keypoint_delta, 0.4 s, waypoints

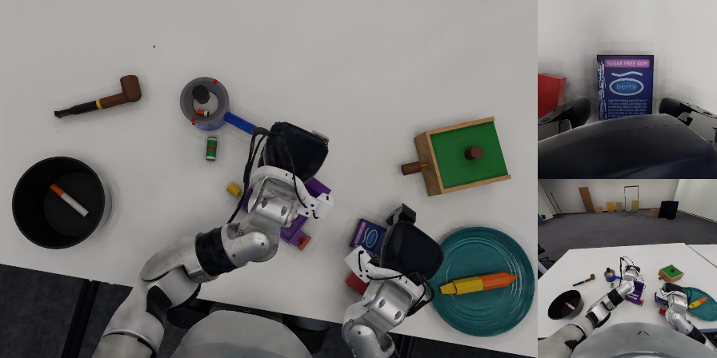R 188 733 -31, -18 98 8, 40 0 92, 64, tips -22 43 120, -25 122 120, -53 46 56. L 45 691 81, 0 99 -14, 59 11 80, 50, tips 11 54 125, 16 119 124, 51 52 62. Camera 751, 0 99 10, 100 0 0

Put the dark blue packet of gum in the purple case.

R499503499495499492500501504t500501500i500499500 L502503498502500505493499495t500501500i500499500
